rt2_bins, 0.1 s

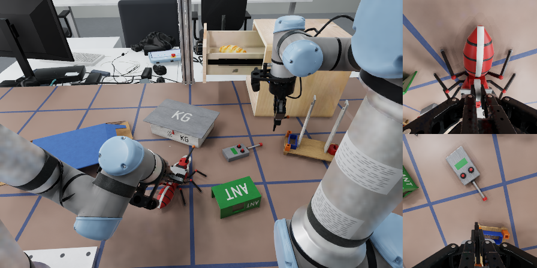R 452 -302 155, -4 -9 -100, 97 -25 -2, 8. L 302 59 64, 48 -21 -85, 40 92 0, 11. Camera -168 -14 644, 76 -4 -65, -5 -100 -1

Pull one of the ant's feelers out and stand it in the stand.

0 125 122 119 128 128 128 255 128 128 128 128 128 128 254
